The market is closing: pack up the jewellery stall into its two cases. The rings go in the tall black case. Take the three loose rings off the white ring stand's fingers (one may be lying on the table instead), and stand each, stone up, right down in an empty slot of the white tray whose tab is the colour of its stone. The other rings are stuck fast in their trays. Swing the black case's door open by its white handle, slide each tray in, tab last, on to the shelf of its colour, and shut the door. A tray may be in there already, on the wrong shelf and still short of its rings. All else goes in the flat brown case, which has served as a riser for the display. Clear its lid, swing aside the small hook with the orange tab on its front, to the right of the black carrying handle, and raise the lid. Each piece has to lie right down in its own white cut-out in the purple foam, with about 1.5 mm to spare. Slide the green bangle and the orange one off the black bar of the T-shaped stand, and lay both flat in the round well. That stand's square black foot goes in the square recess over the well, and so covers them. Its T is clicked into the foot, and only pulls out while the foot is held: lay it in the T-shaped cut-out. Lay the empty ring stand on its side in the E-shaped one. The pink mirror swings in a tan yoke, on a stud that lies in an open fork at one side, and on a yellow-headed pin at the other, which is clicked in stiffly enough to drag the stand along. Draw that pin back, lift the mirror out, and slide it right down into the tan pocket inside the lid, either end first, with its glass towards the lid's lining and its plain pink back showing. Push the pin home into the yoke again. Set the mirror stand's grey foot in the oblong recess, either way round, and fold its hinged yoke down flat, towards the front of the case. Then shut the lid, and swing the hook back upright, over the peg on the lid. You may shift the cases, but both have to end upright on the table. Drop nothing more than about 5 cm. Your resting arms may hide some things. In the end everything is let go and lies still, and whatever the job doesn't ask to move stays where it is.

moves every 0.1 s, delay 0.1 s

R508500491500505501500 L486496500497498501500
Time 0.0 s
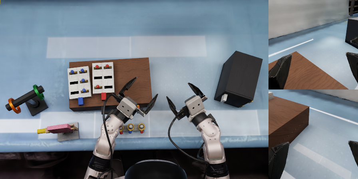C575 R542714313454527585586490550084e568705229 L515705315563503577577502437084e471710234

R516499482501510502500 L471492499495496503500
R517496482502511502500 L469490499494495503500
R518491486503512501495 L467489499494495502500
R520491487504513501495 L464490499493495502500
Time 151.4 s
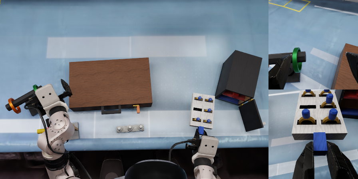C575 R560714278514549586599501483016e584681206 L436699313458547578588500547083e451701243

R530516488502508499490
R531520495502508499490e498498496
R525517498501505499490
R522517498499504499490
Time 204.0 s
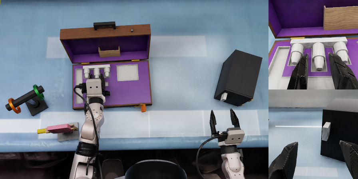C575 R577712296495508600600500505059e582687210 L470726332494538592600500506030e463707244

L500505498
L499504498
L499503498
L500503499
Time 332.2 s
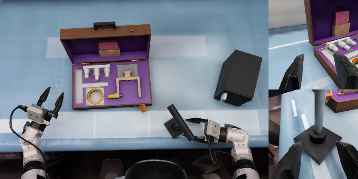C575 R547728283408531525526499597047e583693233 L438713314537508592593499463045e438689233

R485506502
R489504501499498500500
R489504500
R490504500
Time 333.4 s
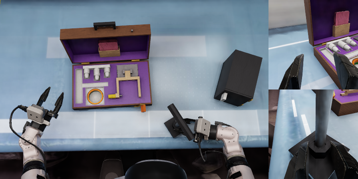C575 R540731285408531524525499597028e581695235 L438713314537508592593499463045e438689233

R497501499500499501473
R498501499
hold
hold
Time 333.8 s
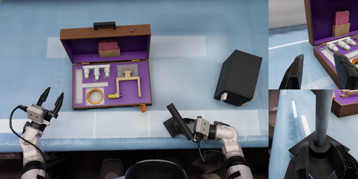C575 R540731285408530524524499597028e580696235 L438713314537508592593499463045e438689233

hold
hold
L515497498505503503500
L530493496509506505500
L543492494512509508500
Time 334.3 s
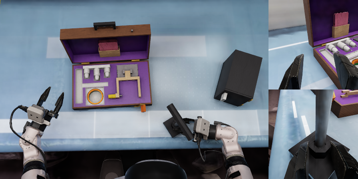C575 R540731285407530523524499597028e580696235 L440712313538506592592501462045e438689233

L547493492513511508500
L538495493511509507500
L538496493511509507500
L540496492512509507500
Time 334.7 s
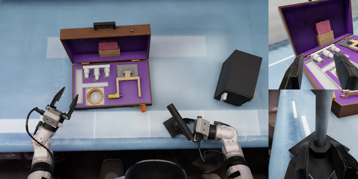C575 R540731285407530523524499597028e580696235 L452709312547497588587516454045e439692232

L535498493510508506500
L536496492512509507500
L540496492513510508500
L533497493510509506500
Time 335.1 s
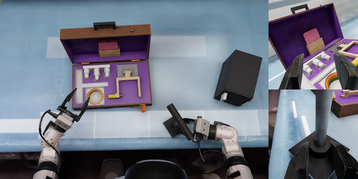C575 R540731285407530524524499597028e580696235 L464708310555490583581530449045e441694232

L533499492510509507500
L537498491512510507500
L531499492510508505500
L532499491511509506500
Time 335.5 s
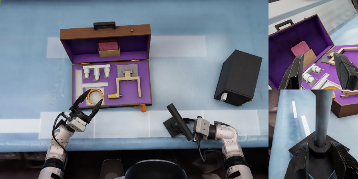C575 R540731285407530524524499597028e580696235 L475706307565484575572543447045e444697235

L535499491512510508500
L544498489515512510500
L543498489516512510500
L542498488517513510500
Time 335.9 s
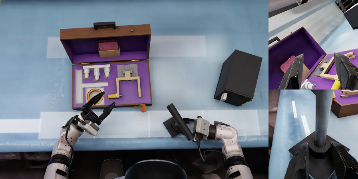C575 R540731285407530524524499597028e580696235 L486705305574481564561558447045e448700237

L541499488517513510500
L540500487516513510500
L539501487516513510500
L538501487516513510505
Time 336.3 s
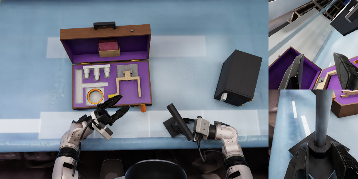C575 R540731285407530524524499597028e580696235 L501705301586479546544577453045e453702243

L537501487516513509505
L536502487516513509500
L535502487516513509500
L534503486517513510500
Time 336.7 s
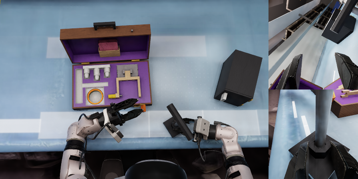C575 R540731285407530524524499597028e580696235 L511705298593481532530588463049e458703247

L533504486517513510500e507496515
L532504486517513510500e504494516
L530505486515512510500
L524503488511509506500
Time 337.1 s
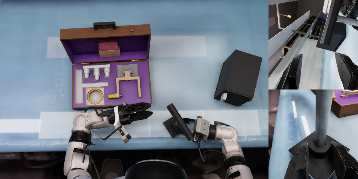C575 R540731285407530524524499597028e580696235 L520706295598489516515597478049e460702253

L521501490509509504500
L519500491509508504500
L518500491509508504500
L516501491507507503500e500495508
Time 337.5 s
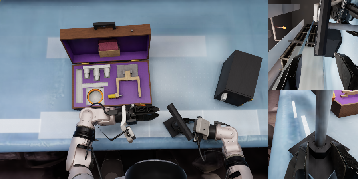C575 R540731285407530524524499597028e580696235 L525708292600496506505599489049e462701256

L513498493506506502500e499494508
L512499492505506502500
L513498492506506501500
L513499493507506502500
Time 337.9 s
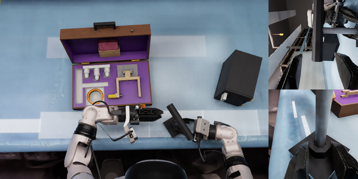C575 R540731285407530524524499597028e580696235 L528709291600499502501600494049e461700258

L512499493506506502500
L510497494504505500500
L508496495502503499500
L506496495501503498500
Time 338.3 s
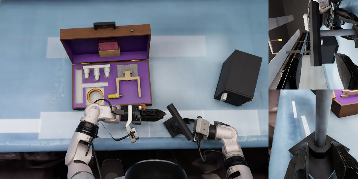C575 R540731285407530524524499597028e580696235 L529710290600503498497600500049e462699259

L506496496501502498500
L506495496501502498500
L505497497
L503498498
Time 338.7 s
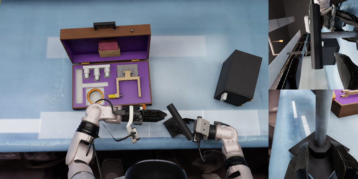C575 R540731285407530524524499597028e580696235 L530709290600502497498600500049e463699259

L501498499
L501498500
hold
hold
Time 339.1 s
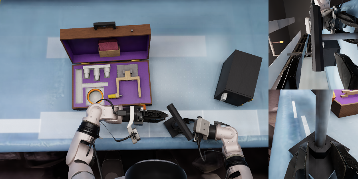C575 R540731285407530524524499597028e580696235 L531709289600502496498600501049e463699259

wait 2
L507500501500501499500
L512500502500502499500
L513503503
L511505502500502501500
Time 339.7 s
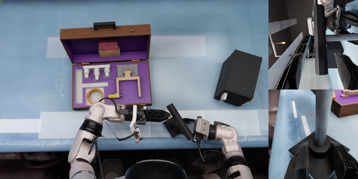C575 R540731285407530524524499597028e580696235 L534708289600499494501600501049e465699261

L507505502
L506504501
L506504500
L508503500
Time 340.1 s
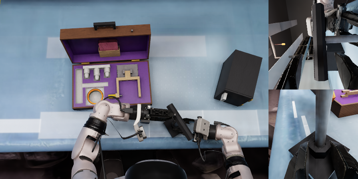C575 R540731285407530524524499597028e580696235 L536708290600500493501600501049e467698262

L508503500
L507503500
L503503500500500501460
L501502500500500501460
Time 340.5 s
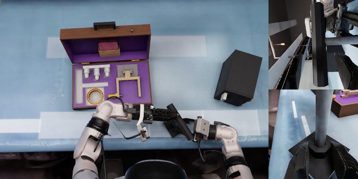C575 R540731285407530524524499597028e580696235 L539709290600500493500600501043e469698262

L500502500500500501464
L500502501500500501479
L500502501500500501479
L500502501500500501479
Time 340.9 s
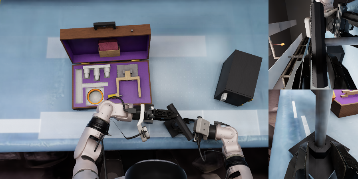C575 R540731285407530524524499597028e580696235 L539709290600500493500600501022e469698262

L500498500
L500494500
L500488500
L500483500
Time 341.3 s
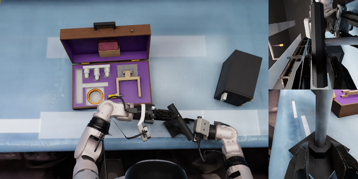C575 R540731285407530523524499597028e580696235 L540709290600502492498600501022e469698262

L499476501500499497490
L499469502500499495490
L499470502500499493490
L500472503501500491490
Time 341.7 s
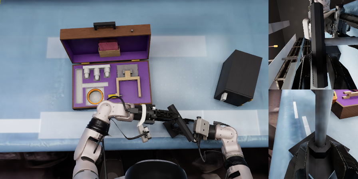C575 R539730285407529522523498597028e580696235 L539708289599510492490599500022e468699262

R501501501 L500474503501500490490
R501501501 L500476504501499490490
L500490503500499496490
L500494500
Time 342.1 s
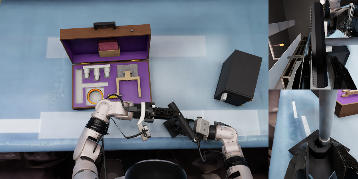C575 R540731285407529523524500597028e580696235 L539702290600502493498600501022e468699262

L500497500
L500498500
hold
hold
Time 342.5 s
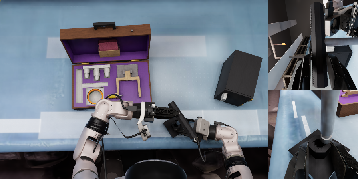C575 R540731285407530523524500597028e580696235 L539701290600500493500600501022e468699262

hold
L495498501498498500490
L490497502496496499490
L485494502494494497490
L481493504493492497490
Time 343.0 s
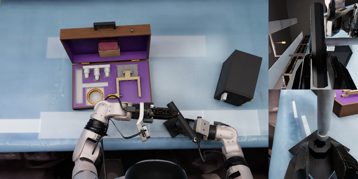C575 R540731285407530523524499597028e580696235 L537700290600499495501600497022e467700260

L475492506490489496490
L471491507488487495490
L468491508486485494490
L468490509486485493490
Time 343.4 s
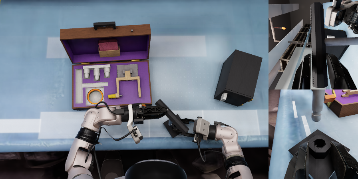C575 R540731285407530523524499597028e580696235 L529699292599496510506599485022e461702253

L468491509485484493490
L468493509485484494490
L468495509485484494490e481497474
L469496509485485494490e482495476
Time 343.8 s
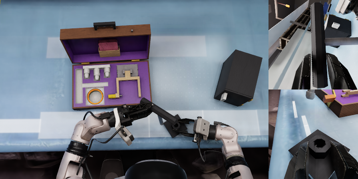C575 R540731285407530523524499597028e580696235 L517697295595492531518593469022e454703243

L469497509485484494490
L470497509485484494490
L470499509485484495490
L470500509485484495490
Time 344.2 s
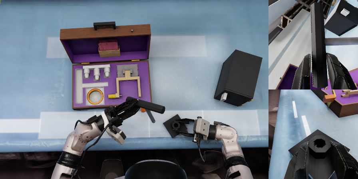C575 R540731285407530523524499597028e580696235 L507696299587493550532584457022e450702235

L471502508485484495490
L471503508484484495490
L472504508484484495490
L472504507484484495490
